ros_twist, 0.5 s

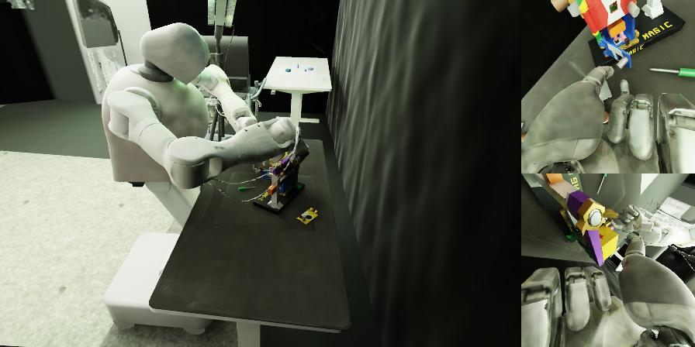R 489 -32 232, -35 46 -82, -94 -19 29, 94, tips -67 -41 197, -71 -153 196, -28 -79 96, -7 -84 89, 10 -90 78. L 385 145 63, 60 -71 -36, -57 -7 -82, 26, tips -43 76 194, -41 109 193, -25 77 97, -6 79 93, 13 85 83. Camera 473 -1095 816, -6 84 -53, 100 7 0

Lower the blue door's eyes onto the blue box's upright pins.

right_twist: {linear: {x: 0.000, y: 0.000, z: 0.000}, angular: {x: 0.00, y: 0.00, z: 0.00}}
right_gripper: {position: 0.095}
right_thumb: {thumb_x: 0.000, thumb_y: 0.000, thumb_z: 0.000}
right_index: {index_x: 0.000, index_y: 0.000, index_z: 0.000}
right_middle: {middle_x: 0.000, middle_y: 0.000, middle_z: 0.000}
right_ring: {ring_x: 0.000, ring_y: 0.000, ring_z: 0.000}
right_little: {little_x: 0.000, little_y: 0.000, little_z: 0.000}
left_twist: {linear: {x: -0.009, y: -0.022, z: -0.008}, angular: {x: -0.52, y: 0.97, z: 0.48}}
left_gripper: {position: 0.029}
left_thumb: {thumb_x: 0.000, thumb_y: 0.000, thumb_z: 0.000}
left_index: {index_x: 0.000, index_y: 0.000, index_z: 0.000}
left_middle: {middle_x: 0.000, middle_y: 0.000, middle_z: 0.000}
left_ring: {ring_x: 0.000, ring_y: 0.000, ring_z: 0.000}
left_little: {little_x: 0.000, little_y: 0.000, little_z: 0.000}
